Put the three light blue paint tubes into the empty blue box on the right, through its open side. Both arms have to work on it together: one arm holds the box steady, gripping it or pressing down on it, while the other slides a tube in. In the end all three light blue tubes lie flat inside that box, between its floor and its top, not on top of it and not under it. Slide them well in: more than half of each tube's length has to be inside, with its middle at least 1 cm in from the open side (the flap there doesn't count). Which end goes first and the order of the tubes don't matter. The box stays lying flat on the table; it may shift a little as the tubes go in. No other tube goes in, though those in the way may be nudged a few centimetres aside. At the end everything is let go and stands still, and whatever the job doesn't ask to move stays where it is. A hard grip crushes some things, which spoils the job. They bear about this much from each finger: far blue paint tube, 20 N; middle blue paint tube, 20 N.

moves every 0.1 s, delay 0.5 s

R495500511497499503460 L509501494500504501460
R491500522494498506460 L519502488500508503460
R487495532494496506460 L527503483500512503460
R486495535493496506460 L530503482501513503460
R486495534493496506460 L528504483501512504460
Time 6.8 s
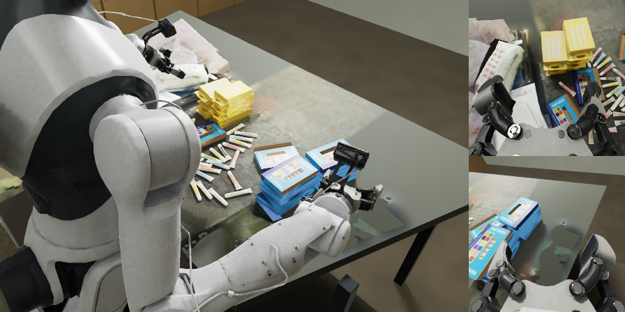C542 R575667415552529580583502445121e472658330 L456662543571559539547501412121e369653459

R486494534493496507460 L528503482501512504460
R487495535493496507460 L529502481500513504461
R487494535493496506467 L528502482500512503475
R487496534493496506484 L529502483502512503492e508493521
R486496535492496507500 L530504482502513504500e509492523
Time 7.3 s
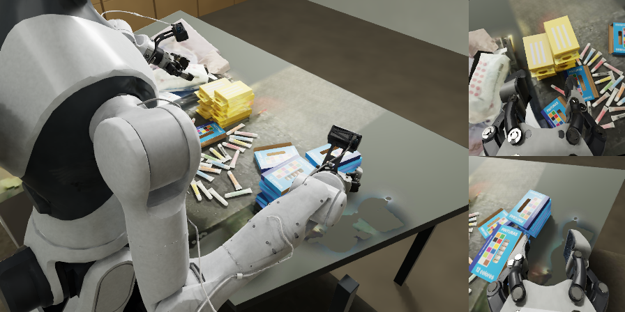C542 R568669430543548577585507448040e479660337 L469664534573564524528504404038e372652465

R487497533492496507500 L528503483501512504500
R487495535493496506500 L528503482501512503500
R487497535492496506500 L529503481502513503500
R487496534493495506500e529486524 L528503482502512503500
R487496533493495506500e532483522 L528504482502512503500e516489520
